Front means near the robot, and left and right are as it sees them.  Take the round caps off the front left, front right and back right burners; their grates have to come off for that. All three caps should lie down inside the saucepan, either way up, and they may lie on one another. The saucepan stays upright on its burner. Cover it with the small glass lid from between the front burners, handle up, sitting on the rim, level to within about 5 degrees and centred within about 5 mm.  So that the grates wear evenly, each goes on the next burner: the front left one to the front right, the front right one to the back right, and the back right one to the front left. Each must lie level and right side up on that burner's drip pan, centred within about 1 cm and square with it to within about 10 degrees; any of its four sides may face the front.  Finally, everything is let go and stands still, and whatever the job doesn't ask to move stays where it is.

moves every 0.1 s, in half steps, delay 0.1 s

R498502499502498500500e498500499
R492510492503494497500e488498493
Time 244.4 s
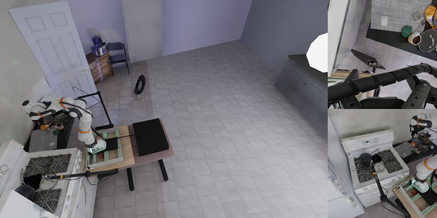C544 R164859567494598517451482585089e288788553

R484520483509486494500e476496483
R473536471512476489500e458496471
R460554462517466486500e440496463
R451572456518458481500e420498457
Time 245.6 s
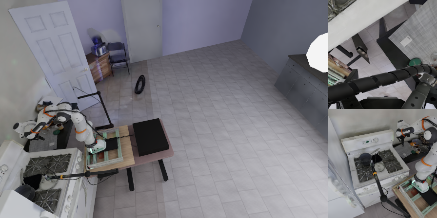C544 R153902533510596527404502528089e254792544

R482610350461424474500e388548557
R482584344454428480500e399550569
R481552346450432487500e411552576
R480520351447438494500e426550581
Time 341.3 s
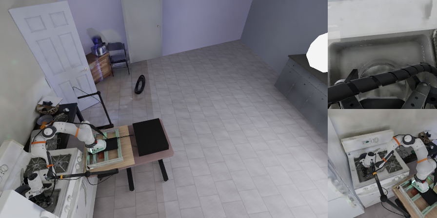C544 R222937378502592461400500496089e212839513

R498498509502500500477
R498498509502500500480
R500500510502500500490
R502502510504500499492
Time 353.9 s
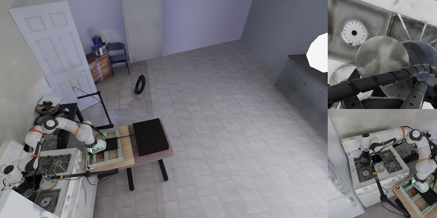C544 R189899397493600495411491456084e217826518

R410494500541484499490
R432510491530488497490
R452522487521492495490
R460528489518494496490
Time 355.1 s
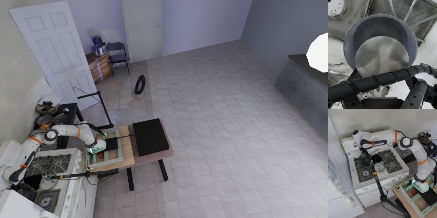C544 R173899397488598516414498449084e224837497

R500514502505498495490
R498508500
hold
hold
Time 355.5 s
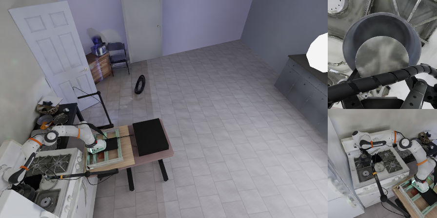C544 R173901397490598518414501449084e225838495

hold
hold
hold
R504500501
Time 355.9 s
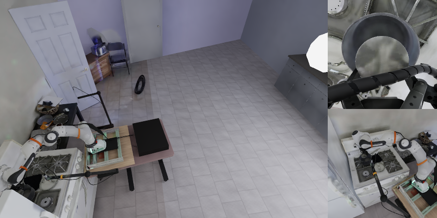C544 R172901396490598518414500449084e225839494

R504502501
R504502501
R504502501
R504502501
R505522503
R507542503
R505562503
R502574501
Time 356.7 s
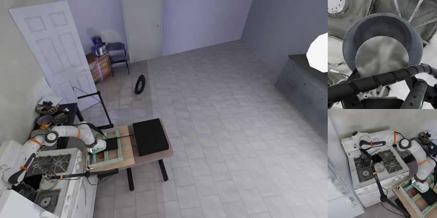C544 R174906397491598520415502448084e224840495

R498574500
R498568499495502503490
R495556497495502505490
R495548497495502505490
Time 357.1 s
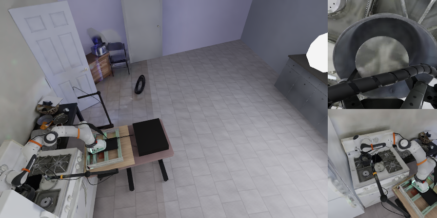C544 R174915397492598520415504448084e222842496

R493542496495502505490
R490540494496502507490
R488538494496502507490
R488538493496502507490
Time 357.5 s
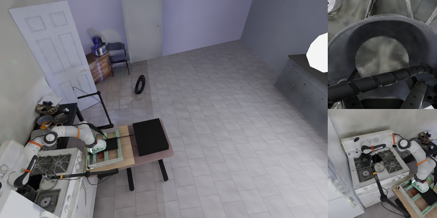C544 R175922398493598520415504448084e221844496

R488530493496502507490
R488524493496502507490
R490516492496502507514
R490510492496502507500
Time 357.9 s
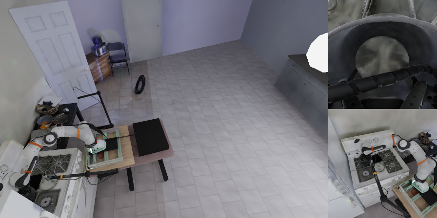C544 R174925398493598520415504448084e220845496

R490506492496502507500
R492504494496502507500
R494504493496502507500
R494504493496502507500
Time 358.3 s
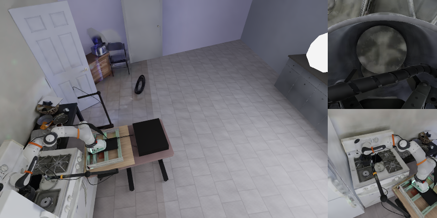C544 R174925397492598519415503448089e220845496

R495504495497502505500
R496502499
R496498501
R496498501
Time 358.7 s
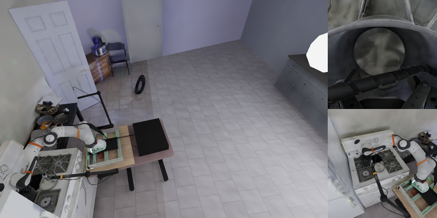C544 R174926397490598518414501449089e220845497

R496498501
R496498501
hold
hold
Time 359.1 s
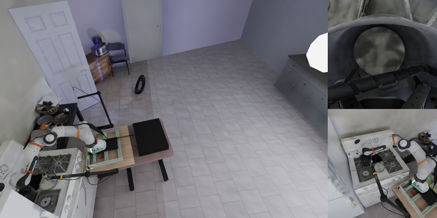C544 R173925397490598518414501449088e219844498

hold
R498480499500500500493
R498460499500500500493
R502426489486500491493
R510398483473500482500
R524372480454496470500
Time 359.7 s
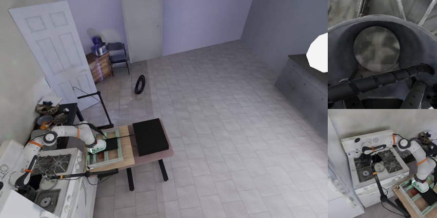C544 R172918395491599512414498450080e218842501

R538358485442490460500
R564386537452468462488
R588422586468446468488
R608470621483428479481
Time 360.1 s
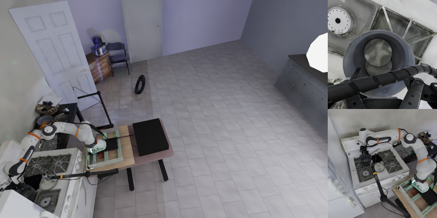C544 R178897398510598486422499438067e211835520

R617502633493418485490
R615524625496414491484
R606534613498412492493
R596540597498412490488
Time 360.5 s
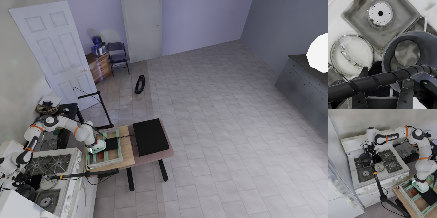C544 R191899415517598490449500414051e208832537

R588542586498410490494
R577550575497412488491
R567560569497416488495
R546560549496436491495
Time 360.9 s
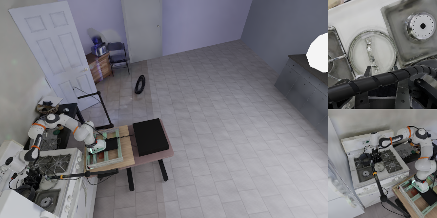C544 R204910429522598501494502400040e206833546

R531558530496454493500
R515544513496472493500
R505536503497482495500
R497524497497488495500
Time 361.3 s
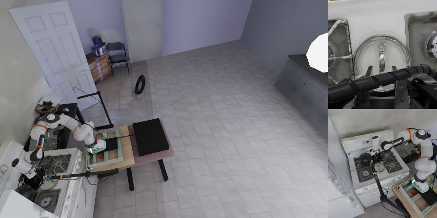C544 R208917433523597504507502400039e205837549

R494516491495492495500
R491506490495494495500
R491502488495496497500
R491498488495496497500
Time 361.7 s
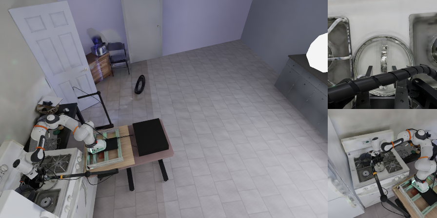C544 R208919433523597504509502400039e204839549

R491498488495496497500
R491498488495496497500
R491498488495496497500
R491498488
R493498489
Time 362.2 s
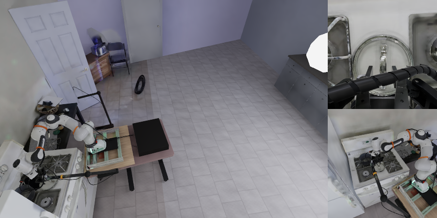C544 R208919433523597503510501401039e204839549

R496498493
R499498494
R503498495
R503498497
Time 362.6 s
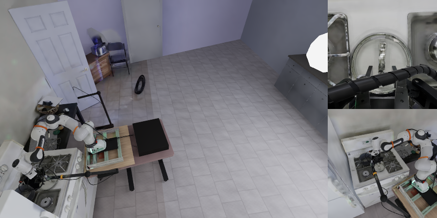C544 R207919432524597502511500401039e204839549

R505500497
R504500499
hold
hold
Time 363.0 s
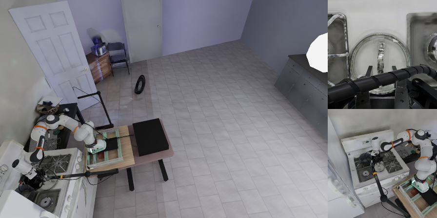C544 R207919432524597502511500401039e204839549

hold
hold
hold
hold
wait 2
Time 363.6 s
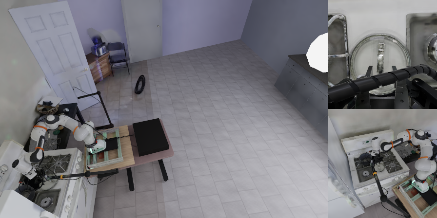C544 R207920432525597502511500401039e203840548

R497514505
R494530508
R495542505
R496548501
R499542494
R500536492
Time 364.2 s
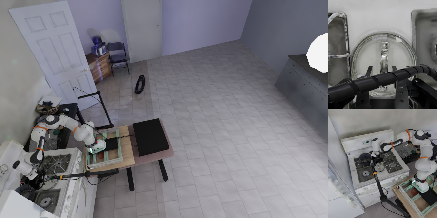C544 R207925434526596505509502400039e203841548

R500528490495498503500
R500524490495498505500
R498518490495496505500
R498514490495496505500
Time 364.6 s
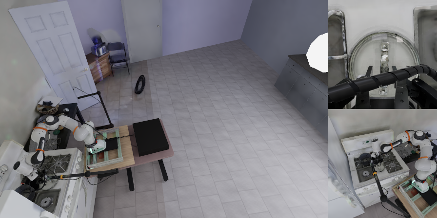C544 R207928434527596505509502400039e203842548

R500510490493496506500
R498510490493498506500
R498510490495498505462
R501508494495498503462
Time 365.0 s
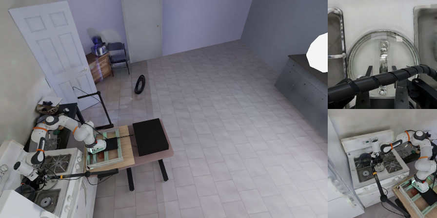C544 R206929433525597504510501401031e203842548

R503506497497498503465
R502502500498500500475
R502500501500500500484
R500498502500500500485
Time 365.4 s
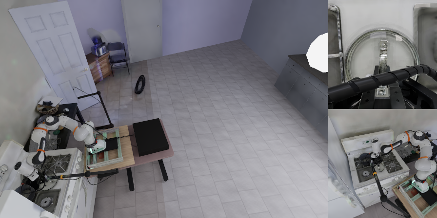C544 R207929432524597503511500401016e202843548

R500498502500500500485
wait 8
R500484500
R500470498
R500438498500514500490
R501408498500526500490
R502374501502542500490
R504352507503552497490
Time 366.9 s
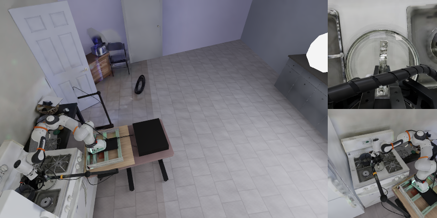C544 R206918430525597496498497400016e204840552

R500342508506560499490
R497342507508564500490
R483356488510568500490
R468372468512570499490
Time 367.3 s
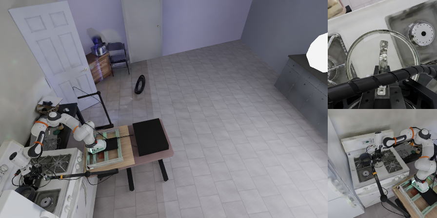C544 R205897429524596488466496406016e207834555

R445404439510568500490
R429428416508564500490
R421450397506556501490
R418468385506552499490
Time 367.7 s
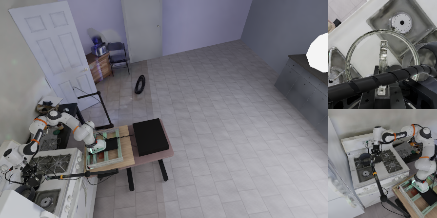C544 R197890422520597484442498418016e209829550

R415474382504548499490
R413474381504548499490
R412470385502546500490
R413466389502546501490
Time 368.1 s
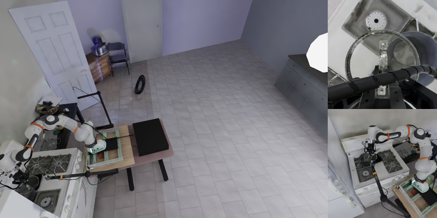C544 R184892405517597481424500435016e209831533

R427474408502538501490
R444484427502532501490
R464494451502520500490
R479500470502514500490
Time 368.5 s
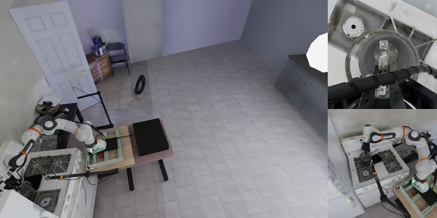C544 R176893396513597480416500446016e210833523

R487502480500510498490
R491500486500508500490
R493494487
R495488487
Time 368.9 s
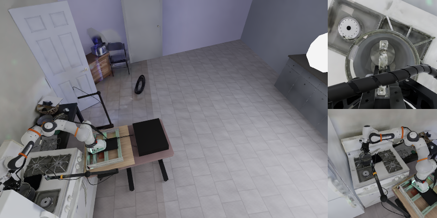C544 R176895395514597479415501447016e210834521

R495486487
R495484487
R495484487
R495486489
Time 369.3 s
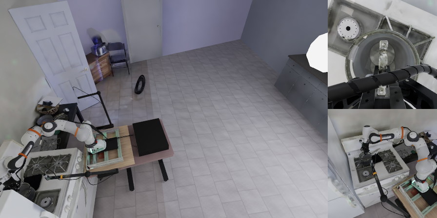C544 R175894394513597479415500448016e211834520

R496488493
R498492499
R499494504
R500496508
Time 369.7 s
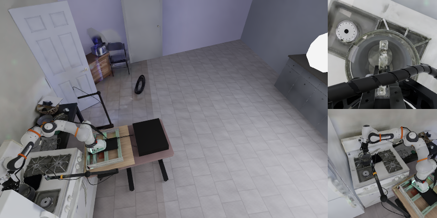C544 R175893392512597478414499449016e211834519

R500498508
R504500507
R505502505
R507502504
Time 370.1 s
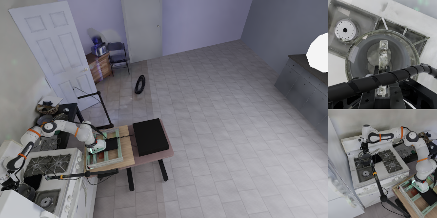C544 R174893393511597479414499449016e212834519

R507502504
R507502504
R505500505
R505500503
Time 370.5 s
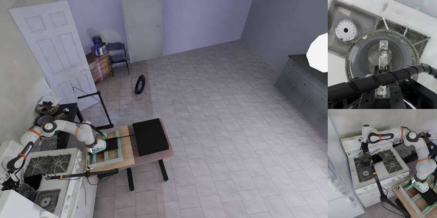C544 R175893393512597479414500449016e212834519

hold
hold
hold
hold
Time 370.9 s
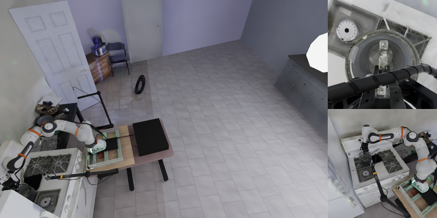C544 R175893393512597479414500449016e211834519

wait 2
R499508502
R499516504
R501522504
R500526502
R499526496
R498524492
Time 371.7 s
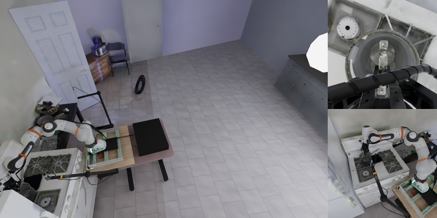C544 R176896396513597482414502449016e211834520

R497522486
R496522484494500499490
R496522484494500499490
R496522482494500499490
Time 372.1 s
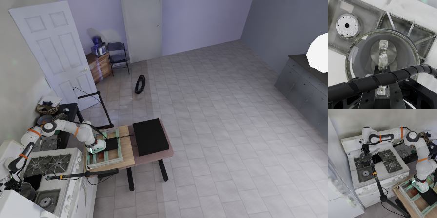C544 R176899396513598482414502449016e211834520

R498518482492500500490
R497514480492500500490
R498514482492500500490
R500514482494500499490
